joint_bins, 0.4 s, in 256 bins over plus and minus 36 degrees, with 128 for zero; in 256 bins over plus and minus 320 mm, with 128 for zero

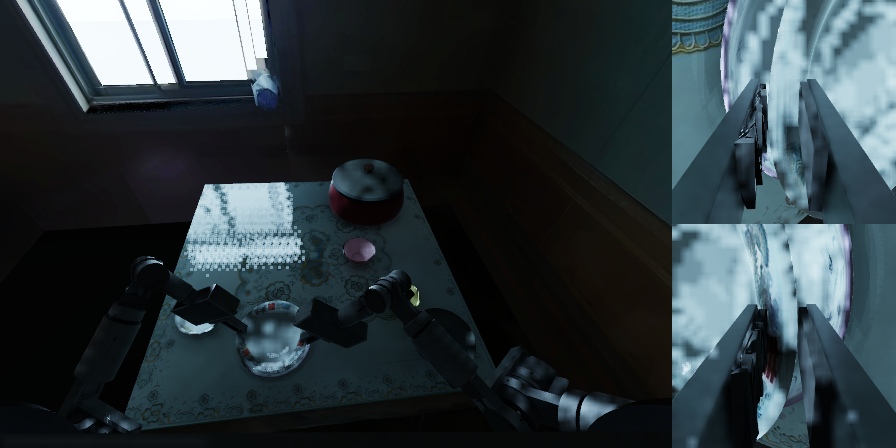R joints 123 -96 -114 -67 25 78 50, 409 78 75, 8 56 -82, -11 -81 -57, 13. L joints 70 84 -82 -96 -37 105 -28, 441 267 74, -8 -57 -82, -11 -81 57, 13. Torso joints 108. Base. Camera 59 0 864, 71 -1 -70, 0 -100 0

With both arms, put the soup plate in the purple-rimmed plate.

126 129 127 136 129 118 124 0 132 128 128 136 130 119 135 0 128 128 128 128
